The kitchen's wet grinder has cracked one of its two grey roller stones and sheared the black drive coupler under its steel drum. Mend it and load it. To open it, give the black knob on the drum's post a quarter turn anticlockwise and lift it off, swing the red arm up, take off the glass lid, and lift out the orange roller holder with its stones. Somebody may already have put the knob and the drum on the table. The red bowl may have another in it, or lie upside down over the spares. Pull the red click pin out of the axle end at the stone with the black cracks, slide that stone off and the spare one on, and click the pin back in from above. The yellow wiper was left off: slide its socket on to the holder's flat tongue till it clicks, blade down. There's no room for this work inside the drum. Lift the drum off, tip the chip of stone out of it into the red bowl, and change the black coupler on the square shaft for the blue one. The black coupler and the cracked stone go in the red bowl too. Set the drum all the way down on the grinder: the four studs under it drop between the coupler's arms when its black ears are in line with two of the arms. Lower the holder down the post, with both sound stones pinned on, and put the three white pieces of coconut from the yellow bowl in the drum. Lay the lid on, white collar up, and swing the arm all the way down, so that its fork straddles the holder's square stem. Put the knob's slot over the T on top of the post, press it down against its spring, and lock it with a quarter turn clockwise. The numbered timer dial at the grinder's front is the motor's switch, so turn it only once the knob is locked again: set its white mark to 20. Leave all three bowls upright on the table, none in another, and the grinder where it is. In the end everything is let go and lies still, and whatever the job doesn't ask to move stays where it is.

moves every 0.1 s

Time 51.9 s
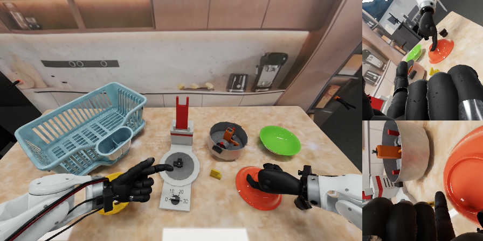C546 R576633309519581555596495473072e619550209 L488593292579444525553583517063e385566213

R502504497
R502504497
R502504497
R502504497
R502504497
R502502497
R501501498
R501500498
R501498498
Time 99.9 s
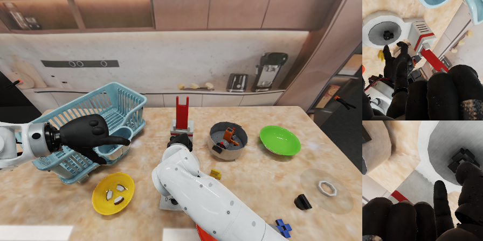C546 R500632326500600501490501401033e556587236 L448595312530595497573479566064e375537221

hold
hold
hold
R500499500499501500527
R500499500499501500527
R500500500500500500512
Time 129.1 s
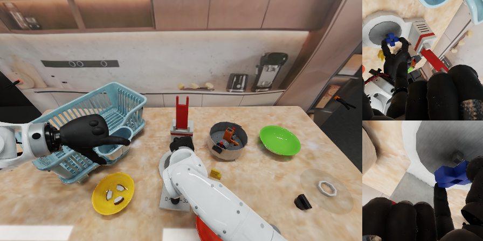C546 R499636328482598505487502401044e559589233 L448595312530595497573479566064e375537221

R507497505499501499490
R507498504
R506497505
R507498504499500500490
R506498503
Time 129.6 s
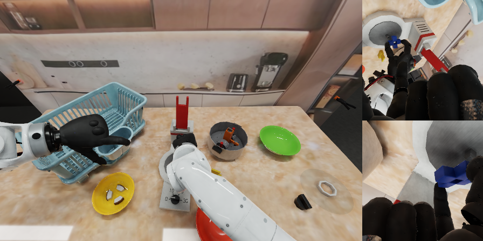C546 R502635331483598503486501401044e560588234 L448595312530595497573479566064e375537221

R503499502
hold
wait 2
R500501497501500508490
R499501495502499516490
R501504492502499518490
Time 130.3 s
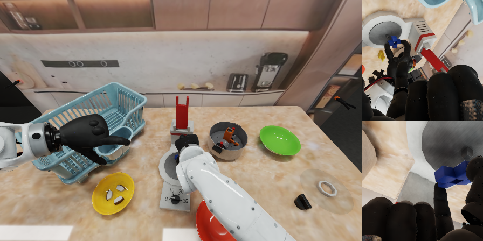C546 R501635330468595505487501401044e563589230 L448595312530595497573479566064e375537221

R500503493503499518490
R500504492503499518490
R500504492502499519490
R501506494501499514490
R502508497501500508490
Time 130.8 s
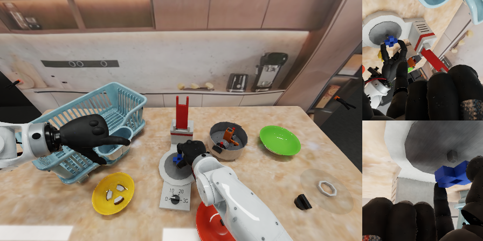C546 R500636327441581508490502401044e567592220 L448595312530595497573479566064e375537221

R501509497501500507490
R501507496500500505490
R501504498
hold
hold
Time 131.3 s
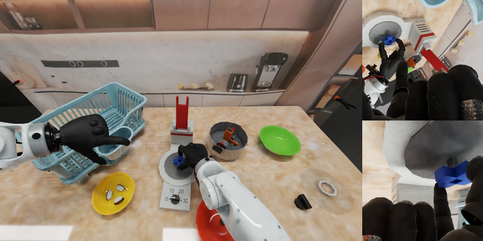C546 R500639326437577508489502401044e567592218 L448595312530595497573479566064e375537221

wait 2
R499502499
R499503500
R499505499
R500505499
R499504499
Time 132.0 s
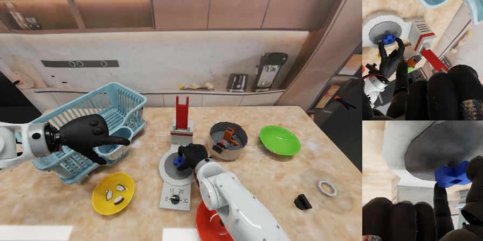C546 R500640327437577508489502401044e566592218 L448595312530595497573479566064e375537221

R499504499
R499505499
R500505499
R500506499
R500506499
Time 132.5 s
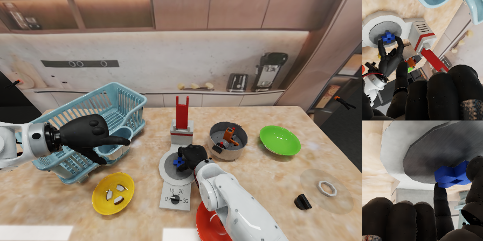C546 R500642326437577508489502401044e566593218 L448595312530595497573479566064e375537221

R501506499
R501506500
R501504500
R501502499
hold
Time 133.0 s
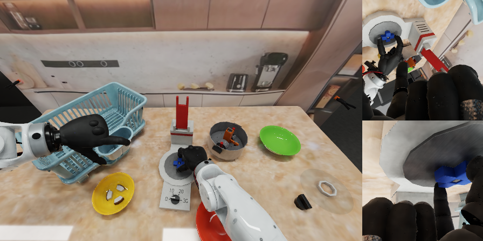C546 R500643326437577508489502401044e565593218 L448595312530595497573479566064e375537221

hold
R501501500500500499520
R501501500500500499520
R500501500500500500512
hold
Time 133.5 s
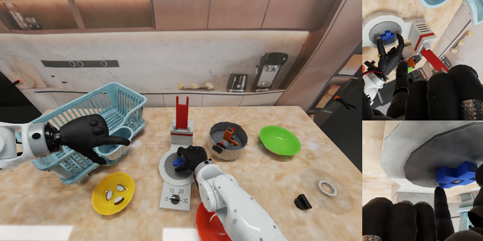C546 R500643326437577508489502401058e566592218 L448595312530595497573479566064e375537221

hold
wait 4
R500482500
R500465500
R508455505502495497500
R518456510503491494500
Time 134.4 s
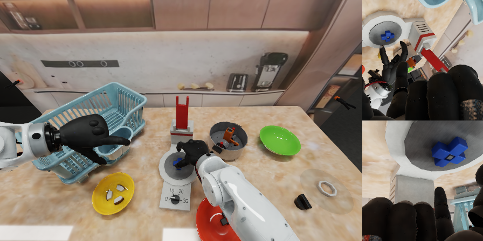C546 R501634326438579505493501400058e569592219 L448595312530595497573479566064e375537221

R526462516505489492500
R527470516505487491500
R529475516504487490500
R529475517504487490500
R529476518505487490500
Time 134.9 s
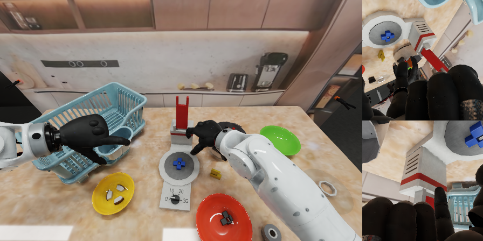C546 R513619332451587497518507402058e581584228 L448595312530595497573479566064e375537221

R531478518505487489500
R532481518504487489500
R532483518504487490500
R533486518504487490500
R534489518503487490500
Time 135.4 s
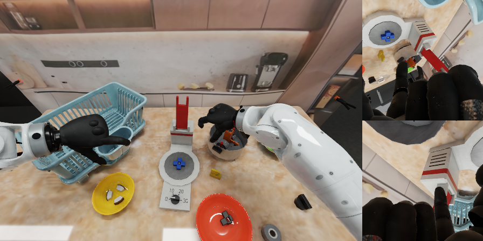C546 R530609341471596493547508412058e590573239 L448595312530595497573479566064e375537221

R521494512502493494500
R522497513502493494500
R527498514503488492500
R525497513502494494500
R523499512502494494500
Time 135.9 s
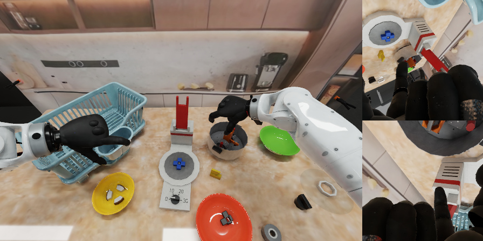C546 R541607347482598494559506420058e592566245 L448595312530595497573479566064e375537221

R523501511502491493500
R525500513502493494500
R515500508501496496500e507482509
R510505505500498497500e507484507
R510510504501497496500
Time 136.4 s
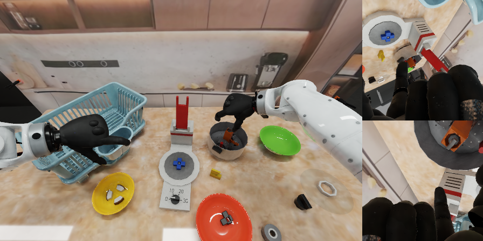C546 R548608351491599495569503428058e594559250 L448595312530595497573479566064e375537221

R510511504501497497500
R509508503500498498500
R506506503500498498500
R504506503e501490505
R504506502500498499500e502490505
